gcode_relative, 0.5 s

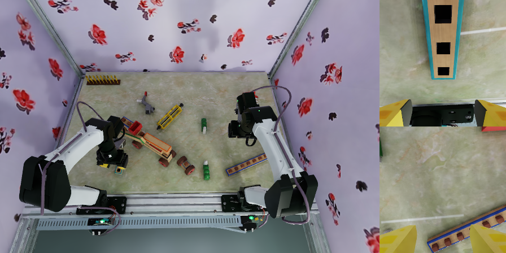R 257 -278 160, 24 -3 -97, -5 -100 2, 48. L 151 254 69, -26 2 -97, -11 -99 1, 57. Camera -121 -44 912, 48 -3 -88, -2 -100 2

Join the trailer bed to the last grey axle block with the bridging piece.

T1 G91 G1 X0.0 Y0.0 Z0.0 A0.0 B0.0 C0.0 S47.6
T2 G91 G1 X-5.3 Y-0.1 Z-31.8 A0.1 B0.4 C-0.1 S57.2
